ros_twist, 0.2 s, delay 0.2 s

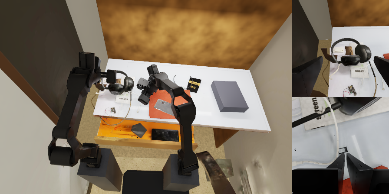R 413 15 34, 15 45 -88, 95 -30 1, 4. L 353 226 274, 76 0 -65, -1 -100 -1, 86. Camera -196 -23 917, 56 2 -83, 8 -100 3

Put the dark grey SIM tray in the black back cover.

right_twist: {linear: {x: 0.003, y: 0.006, z: -0.011}, angular: {x: 0.00, y: 0.00, z: 0.00}}
right_gripper: {position: 0.000}
left_twist: {linear: {x: 0.000, y: 0.000, z: 0.000}, angular: {x: 0.00, y: 0.00, z: 0.00}}
left_gripper: {position: 0.086}
